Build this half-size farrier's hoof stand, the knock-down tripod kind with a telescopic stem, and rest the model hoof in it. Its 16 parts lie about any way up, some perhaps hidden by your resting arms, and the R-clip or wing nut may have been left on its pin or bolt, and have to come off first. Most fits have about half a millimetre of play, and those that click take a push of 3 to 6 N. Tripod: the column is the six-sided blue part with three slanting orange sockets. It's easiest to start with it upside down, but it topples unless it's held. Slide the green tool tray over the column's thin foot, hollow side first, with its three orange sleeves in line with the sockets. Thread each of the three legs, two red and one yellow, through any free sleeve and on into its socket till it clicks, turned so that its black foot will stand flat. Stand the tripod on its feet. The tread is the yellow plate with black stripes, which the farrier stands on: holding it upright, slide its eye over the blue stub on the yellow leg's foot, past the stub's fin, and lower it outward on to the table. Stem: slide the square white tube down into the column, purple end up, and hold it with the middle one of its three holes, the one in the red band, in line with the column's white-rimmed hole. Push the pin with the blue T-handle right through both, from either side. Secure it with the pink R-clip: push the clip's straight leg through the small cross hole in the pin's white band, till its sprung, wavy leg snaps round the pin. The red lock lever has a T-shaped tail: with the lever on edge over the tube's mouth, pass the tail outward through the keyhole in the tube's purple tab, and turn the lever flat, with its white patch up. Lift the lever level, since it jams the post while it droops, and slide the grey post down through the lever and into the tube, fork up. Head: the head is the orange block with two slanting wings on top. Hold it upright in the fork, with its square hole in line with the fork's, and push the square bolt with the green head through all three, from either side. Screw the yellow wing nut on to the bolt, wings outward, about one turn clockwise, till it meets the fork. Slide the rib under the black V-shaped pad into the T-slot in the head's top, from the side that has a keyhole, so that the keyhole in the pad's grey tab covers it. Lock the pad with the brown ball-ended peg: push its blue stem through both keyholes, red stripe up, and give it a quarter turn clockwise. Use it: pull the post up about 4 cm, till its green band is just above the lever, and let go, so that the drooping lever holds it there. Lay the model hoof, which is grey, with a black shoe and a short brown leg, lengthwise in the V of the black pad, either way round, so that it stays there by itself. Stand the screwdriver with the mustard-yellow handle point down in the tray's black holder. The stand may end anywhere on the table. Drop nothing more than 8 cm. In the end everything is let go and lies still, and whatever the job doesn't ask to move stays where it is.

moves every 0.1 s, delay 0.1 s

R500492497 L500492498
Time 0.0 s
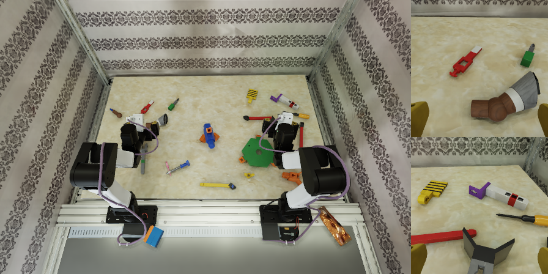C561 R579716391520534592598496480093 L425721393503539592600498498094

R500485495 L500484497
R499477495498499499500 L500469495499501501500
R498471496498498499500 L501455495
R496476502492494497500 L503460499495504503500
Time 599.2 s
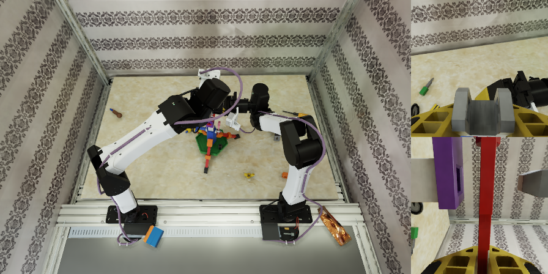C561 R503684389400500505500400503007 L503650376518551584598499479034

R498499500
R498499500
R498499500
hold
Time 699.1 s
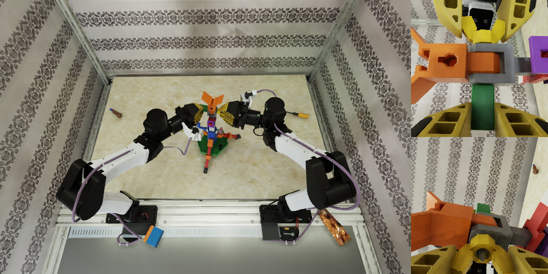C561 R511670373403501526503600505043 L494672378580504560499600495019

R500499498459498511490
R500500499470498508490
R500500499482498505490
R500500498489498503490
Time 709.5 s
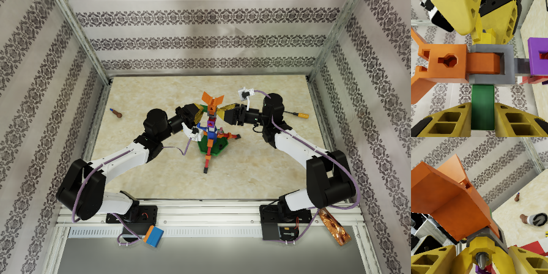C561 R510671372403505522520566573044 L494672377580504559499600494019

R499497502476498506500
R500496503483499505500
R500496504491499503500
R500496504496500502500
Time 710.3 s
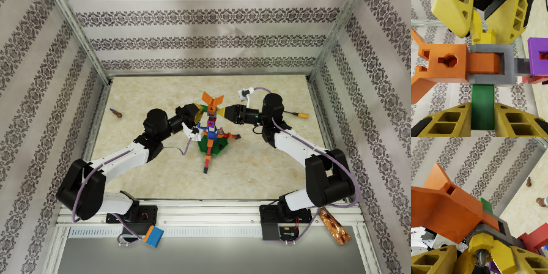C561 R510671372402505520514585551043 L494672377580504560499600494019

R501496505
R500496504
R501496503
R501496503
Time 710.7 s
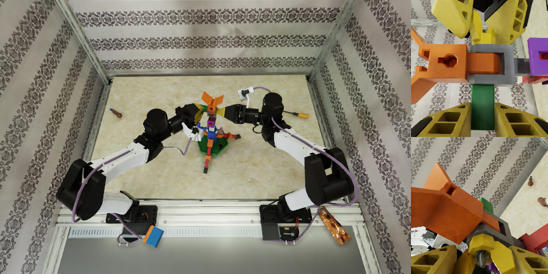C561 R509671372402504518513585552043 L494672377580504560499600494019

R501496503
R501496502
R501496502
R501497502
R501497502
R501498501
R501498501
R500498501
R500498501
R500498501
R500498501
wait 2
R500499500501500500523
R500499500501500500523
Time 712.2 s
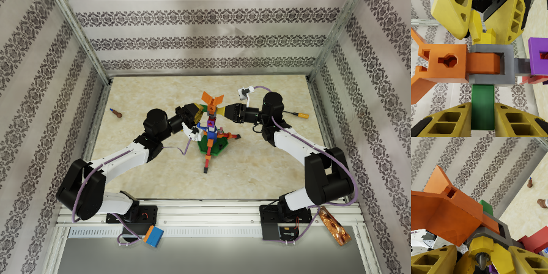C561 R510671373402504520514584552048 L494672377580504560499600494019

R499500497501498500513
R497501494500497500500
R497502493500496500500
R498502493499496500500
R503502493499497500500
R508502493
R514502491499497500500
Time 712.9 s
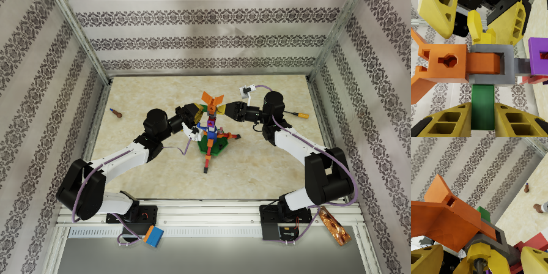C561 R510670374403504522515584553066 L494672377580504560499600494019

R518502490
R518502487499497500500
R514504485498496500500
R511506485497496499500
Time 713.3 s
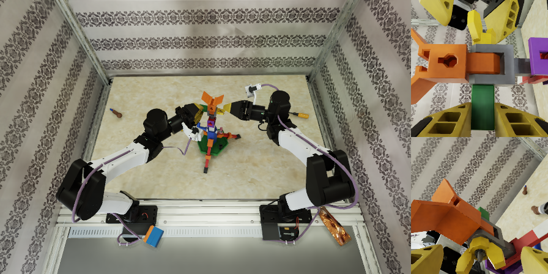C561 R515668375403503523515583554066 L494672377580504560499600494019

R509508487497496499500
R509508487496497499500
R509510487495497499500
R510510487495497499500
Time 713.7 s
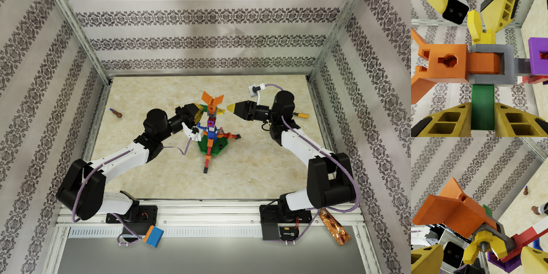C561 R518667374402502522514581556066 L494672377580504560499600494019

R508510488494497499500
R505511488494497499500
R502512488494497499500
R501512489493497499500
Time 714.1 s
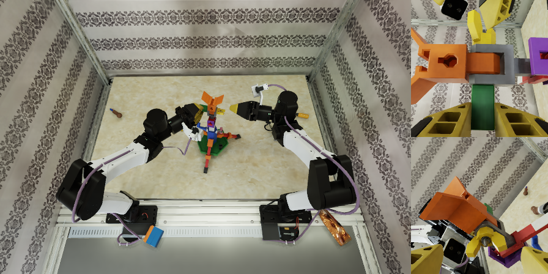C561 R520667373402501522514581557066 L494672377580504560499600494019

R501512490493497499500
R501511490494498499500
R501510492494498499500
R501506495496499499500
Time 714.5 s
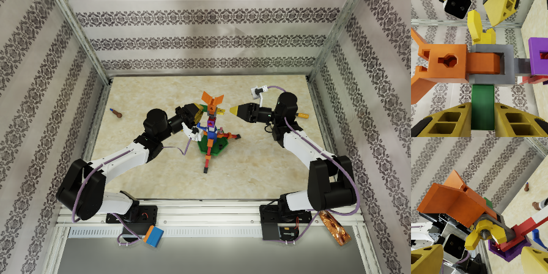C561 R520669371402503520513582555066 L494672377580504560499600494019

R501503498
hold
hold
hold
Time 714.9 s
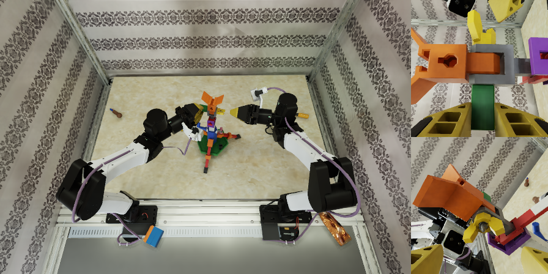C561 R521670370402504519514584553066 L494672377580504560499600494019

hold
R505503501499502499484
R511506502498505498484
R525517504493511495491
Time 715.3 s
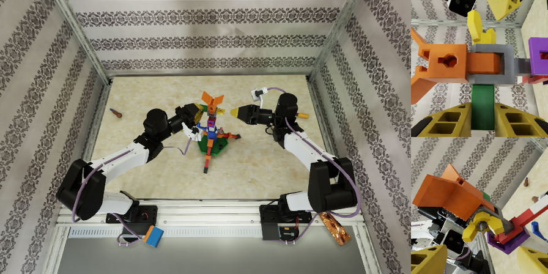C561 R521670371402504520514584552055 L494672377580504560499600494019

R537526505490517491500
R550537507485523488500
R558546508482528485500
R562554508479530483500
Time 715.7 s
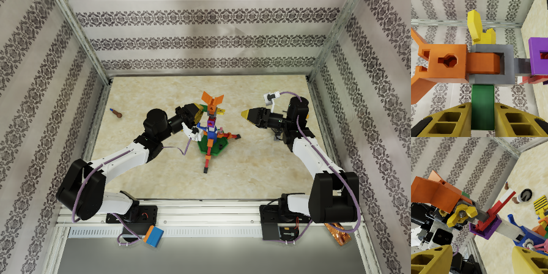C561 R534675371408513536528586542050 L494672377580504560499600494019

R564558507477530482500
R564559505477530482500
R565558504477530482500
R566556503478530481500
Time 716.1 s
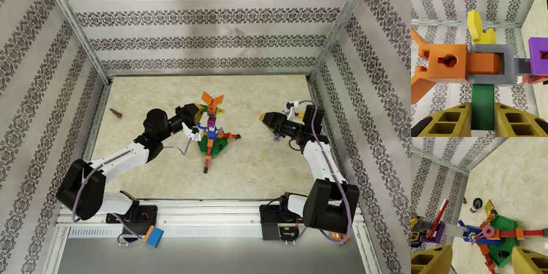C561 R555689374427535558550585512050 L494672377580504560499600494019

R567555503478530481500
R568555503478530482500
R568557503477530482500
R560551502479526485500
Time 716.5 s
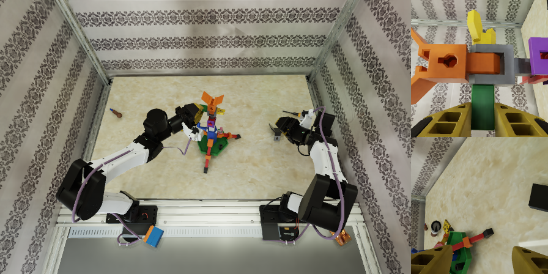C561 R575703376454557568563575479050 L494672377580504560499600494019

R552543502482523486500
R537529502487516490500
R526519502492512493500
R517510504495508496500
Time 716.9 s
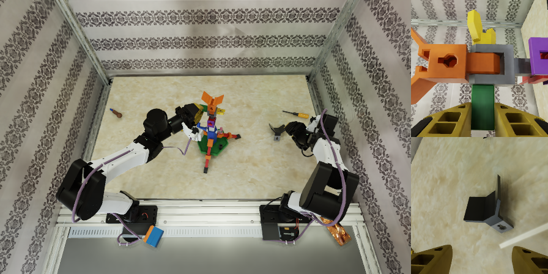C561 R588714375474572565565562456050 L494672377580504560499600494019

R512506504497506498500
R509505505498505499500
R508504505498504499500
R507504505498504499500
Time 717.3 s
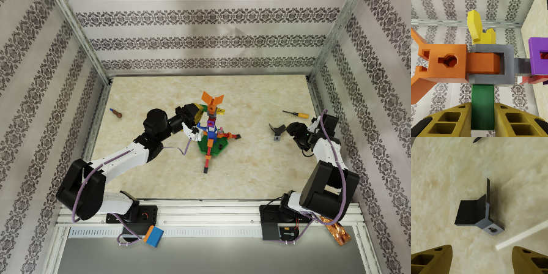C561 R589715375478574564565560454050 L494672377580504560499600494019

R507504505498504499500
R506502505499503499500
R504498505
R503495506
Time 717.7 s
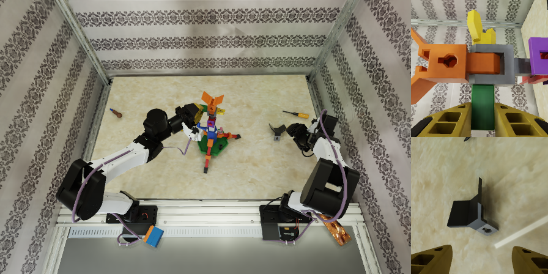C561 R590718375479576562564558450050 L494672377580504560499600494019

R502494506
R502495505
R501497504
R500498502
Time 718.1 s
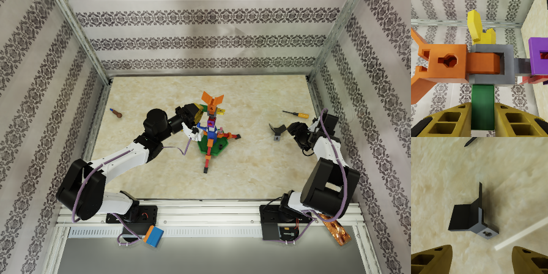C561 R591717376481575563564558450050 L494672377580504560499600494019

hold
hold
hold
R498504504500500500486
R497509509500500501486
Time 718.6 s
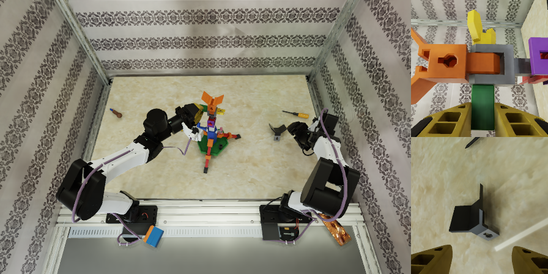C561 R592717376481575563564558450047 L494672377580504560499600494019

R495517516500500501493
R492522520
R493520520
R495516518
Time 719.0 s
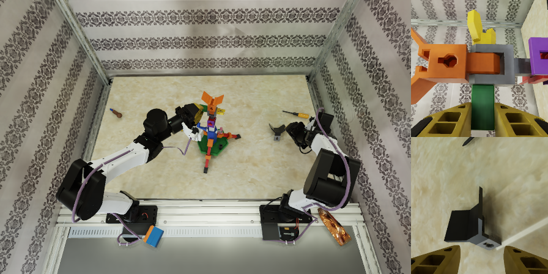C561 R590722381479576562563559450037 L494672377580504560499600494019

R497513514
R497510511
R497509509
R497509507
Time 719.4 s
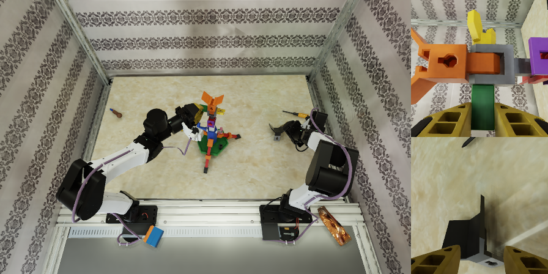C561 R589726385480575563563559450037 L494672377580504560499600494019

R497509506
R497509505
R497509505
R496508506
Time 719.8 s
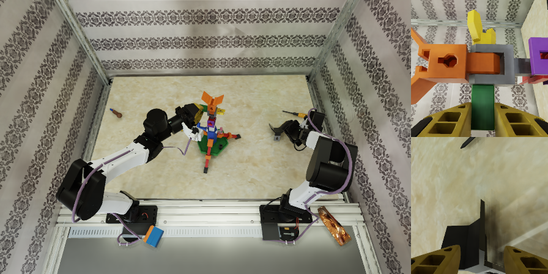C561 R589728387480575563563559450037 L494672377580504560499600494019

R497507504
R498504503
R499502502
R498502501
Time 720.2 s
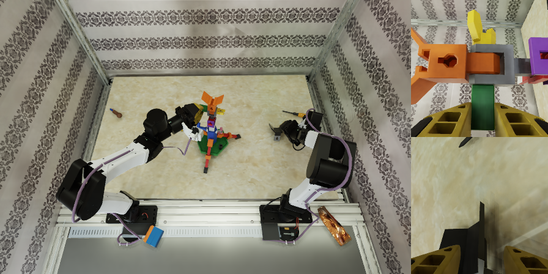C561 R588730388480575563563559450037 L494672377580504560499600494019

R498502500
R498503499
R498503499
R499503499
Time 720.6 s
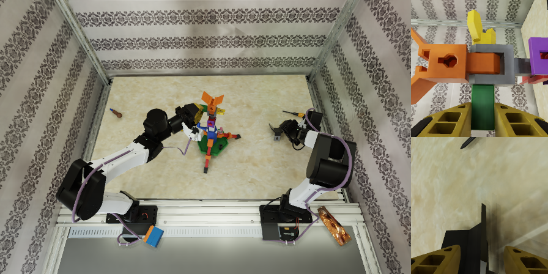C561 R588730389480575564563559450037 L494672377580504560499600494019

R499502499
hold
hold
hold
R500501499500499501464
